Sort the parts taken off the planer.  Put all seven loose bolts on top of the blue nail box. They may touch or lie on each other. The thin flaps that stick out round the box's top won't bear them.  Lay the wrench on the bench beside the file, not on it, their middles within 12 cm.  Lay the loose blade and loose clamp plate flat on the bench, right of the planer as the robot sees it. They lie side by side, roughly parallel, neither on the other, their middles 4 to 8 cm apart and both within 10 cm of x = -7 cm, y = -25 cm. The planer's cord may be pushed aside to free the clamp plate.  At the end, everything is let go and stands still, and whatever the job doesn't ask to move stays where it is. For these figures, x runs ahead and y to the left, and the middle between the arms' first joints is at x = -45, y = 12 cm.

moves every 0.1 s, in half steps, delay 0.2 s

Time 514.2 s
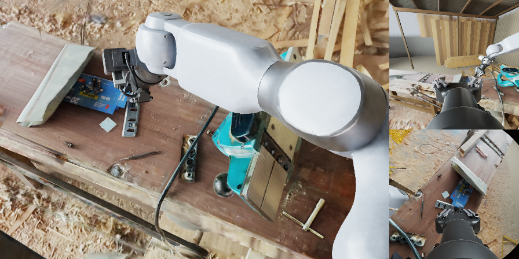C563 R466726386468593519484475596019e545612314 L406671323514525596599502485090e408681165

R584510478482538488500e497460492
R582508475482536488500e497462492
R584504475484536487500e497464492
R577500475485536488500e497466492
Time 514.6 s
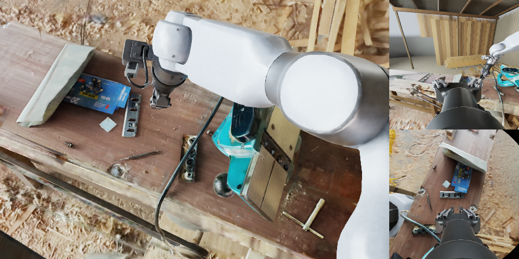C563 R483728381480597513512489599019e545604313 L406671323514525596599502485090e408681165

R573498476485532488500e497470492
R567498478486528490500e497474492
R556496480490526492500e497476492
R546496482491520494500e498478494
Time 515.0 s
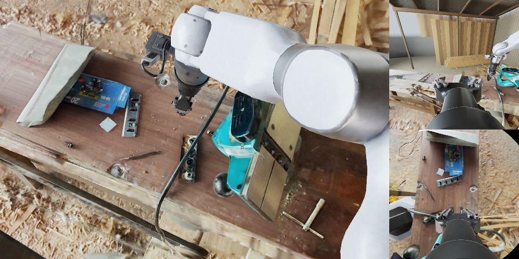C563 R498727376490599506536498593019e544598311 L406671323514525596599502485090e408681165

R532496483492514496500e498486494
R519498490496508498500e499490496
R507500493e499494498
R501502494
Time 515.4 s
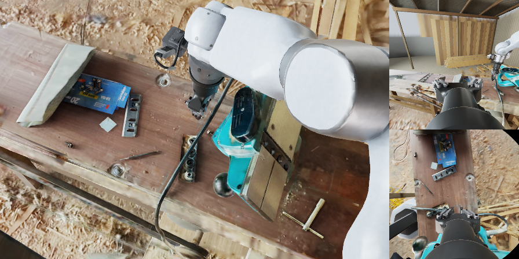C563 R505726374493600502547501588019e544595311 L406671323514525596599502485090e408681165

R499502496
hold
hold
hold
hold
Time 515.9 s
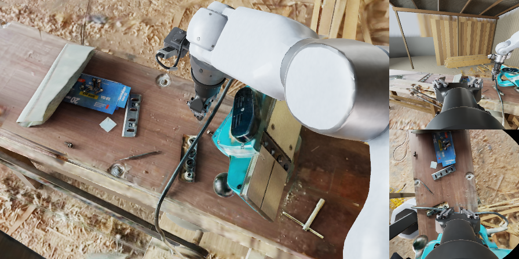C563 R505726373493600502547501588019e544595310 L406671323514525596599502485090e408681165

R502506496499500498500
R504512495
R506516494498500497500
R506514494
R505510497501500497500
R509506499
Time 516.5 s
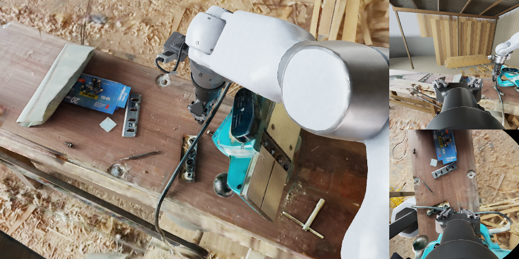C563 R506729371495600501547502588019e543596311 L406671323514525596599502485090e408681165

R508506490498500497500
R509504492
R507504493
R507504493
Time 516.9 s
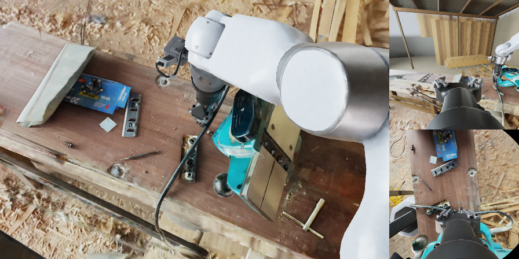C563 R507730371496600501547501588019e543596311 L406671323514525596599502485090e408681165

R509504492499502498500
R509502492
R509502492498500497500
R509502492
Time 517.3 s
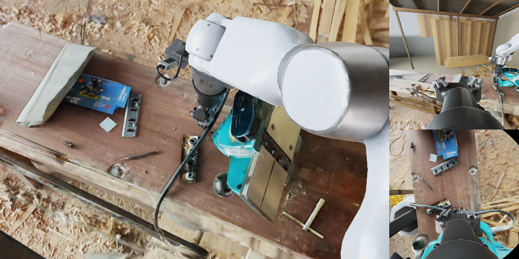C563 R508731370497600501547501588019e543595311 L406671323514525596599502485090e408681165

R509502492
R511500491
R509500492
R505502497
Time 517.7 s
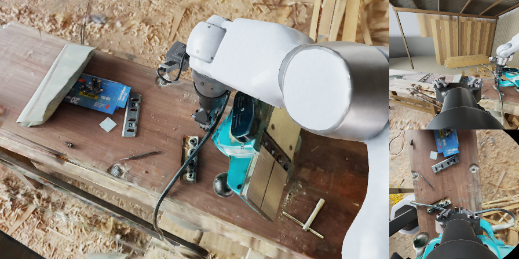C563 R510731368498600500547501588019e544595310 L406671323514525596599502485090e408681165

hold
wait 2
R503512498
R502520496
R502520499
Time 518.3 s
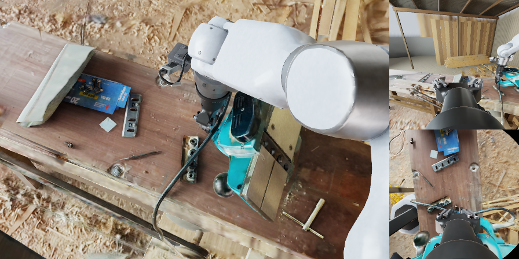C563 R510731367498600500547501588019e544595310 L406671323514525596599502485090e408681165

R501514502
R502506503499500498482
R502502503499500498482
R504500507502500499491
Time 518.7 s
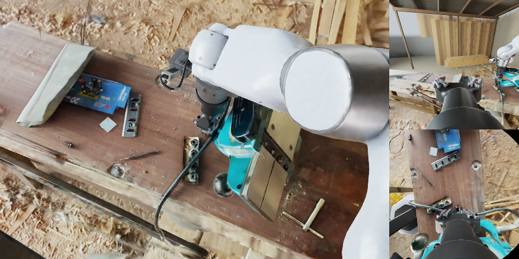C563 R510734366498600499547502588010e544597311 L406671323514525596599502485090e408681165

R504500507502502499491
R503500505502502499491
hold
R493496512501500502491
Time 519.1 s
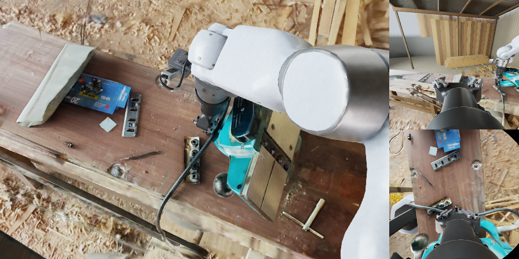C563 R510735367499600499547501588010e544597311 L406671323514525596599502485090e408681165

R483494518
R478492524503500505491
R479490523505500504491
R485484522505500504491
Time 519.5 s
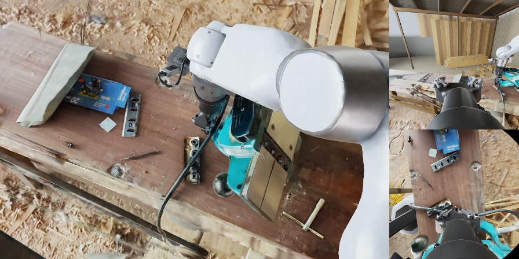C563 R507734368497600499547502588010e543598311 L406671323514525596599502485090e408681165

R484476520503500505491
R482470519504500507491
R482470524506500506491
R483472518504500507491
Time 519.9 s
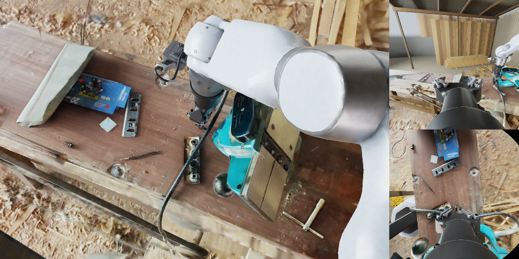C563 R505731371494600501547502588010e543597311 L406671323514525596599502485090e408681165

R481474515504500507491
R482472517503500505491
R485478510502500503491
R492488510
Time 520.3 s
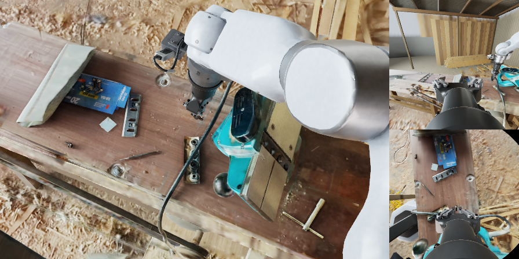C563 R502726374490599504547501588010e544595310 L406671323514525596599502485090e408681165

R496492508
R497496507
R496496505
R496496505
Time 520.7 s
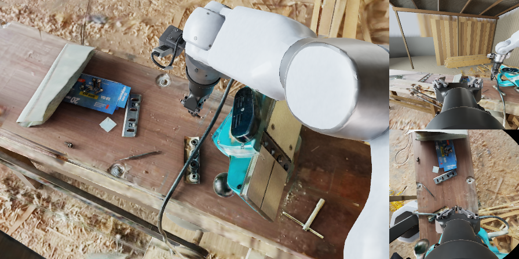C563 R501725374490599504547501588010e544594310 L406671323514525596599502485090e408681165

R496496505
R497496507
R497496507
R498496504
R498498504
R499498503
R499498503
R498496504
R498496504
R499498503
R498498504
R498498504
R498496504
R489498505501498502491e501504502
R459502510505490504491e501518504
R422506516510480508491e498536511
R388506523513474513491e496550515
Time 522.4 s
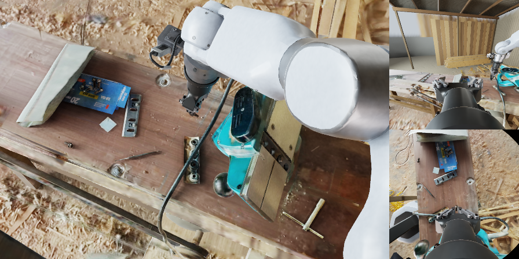C563 R498725375489599505544500590010e544597311 L406671323514525596599502485090e408681165

R368500529518472517491e493564514
R360492535520474520491e493570514
R364484542520478520491e493576512
R381480548520484520491e491576508
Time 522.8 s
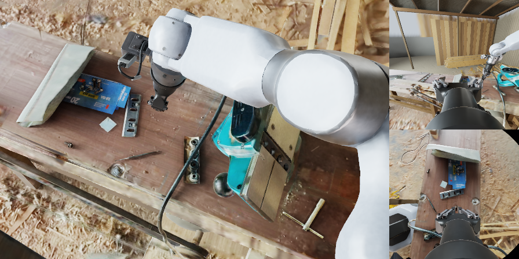C563 R473726381478596514525491597010e543608313 L406671323514525596599502485090e408681165

R402478548519490521491e493568504
R430478546518494517491e497558502
R456482539512498511491e497546499
R476488525506502508491e497530499
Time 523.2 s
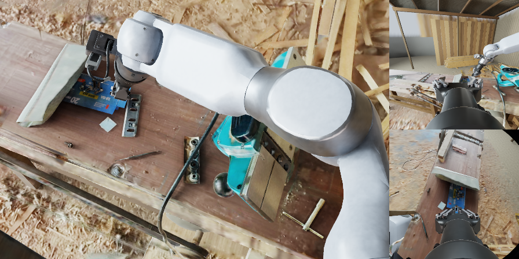C563 R453723390464590525516479596010e542620315 L406671323514525596599502485090e408681165

R491494515e500512500
R500498507
R502498506
R501498504
